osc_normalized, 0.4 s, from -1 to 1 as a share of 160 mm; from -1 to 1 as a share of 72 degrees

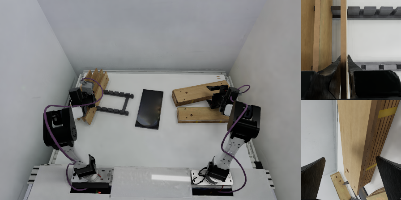R 488 -361 99, 87 12 -48, -46 -15 -88, 92. L 436 370 89, 85 -13 -51, -15 -99 0, 8. Camera -178 -6 972, 57 2 -82, 2 -100 -1

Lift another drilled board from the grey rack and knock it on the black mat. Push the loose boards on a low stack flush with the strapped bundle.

[-0.052, 0.031, -0.014, -0.300, 0.011, 0.267, -1.00, -0.006, -0.002, 0.223, -0.005, 0.004, 0.001, 1.00]
